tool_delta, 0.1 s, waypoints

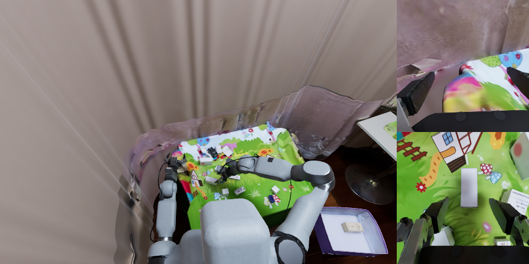R 93 1196 555, -48 87 13, 27 0 96, 64. L -177 1132 717, 8 26 96, 100 -1 -8, 100. Camera 1290, -2 78 62, 100 3 0

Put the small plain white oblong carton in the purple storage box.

R501502501500500500500
